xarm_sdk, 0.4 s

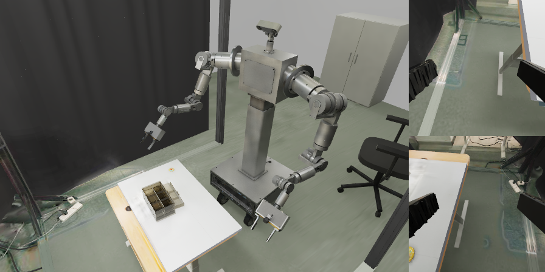R 704 -507 171, 75 1 -67, 1 -100 -1, 96. L 634 544 110, 73 1 -68, 2 -100 1, 96. Base. Camera 1465 1014 1375, -55 -62 -56, -75 67 0
right.set_servo_cartesian([704.0, -506.9, 171.1, -178.8, -48.2, -0.5])
right.set_gripper_position(849)
left.set_servo_cartesian([634.4, 544.0, 110.3, 179.3, -47.2, 1.8])
left.set_gripper_position(849)
base.move(0.0, 0.0, 0.0)

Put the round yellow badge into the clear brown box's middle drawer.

right.set_servo_cartesian([703.9, -506.9, 171.1, -178.8, -48.2, -0.5])
left.set_servo_cartesian([634.3, 544.0, 110.4, 179.3, -47.2, 1.8])
base.move(18.9, 3.2, 0.5)
